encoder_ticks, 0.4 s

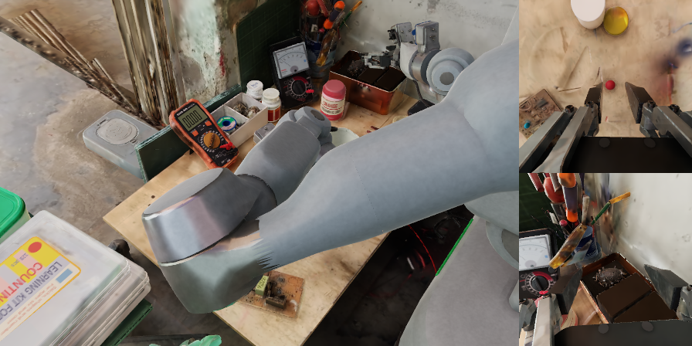R joints -87 73 26 113 28 -14 40, 441 -385 164, 79 -46 -41, -51 -86 0, 81. L joints 5 -45 72 -106 -122 20 -58, 366 126 41, 18 -4 -98, -18 -98 1, 29. Camera 17 611 864, 42 -52 -75, -78 -62 -1
1061,2884,2348,3331,2366,1887,2508,81,2100,1536,2864,842,656,2278,1386,29

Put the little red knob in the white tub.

1061,2884,2348,3331,2366,1887,2508,81,2135,1525,2862,884,686,2276,1414,26
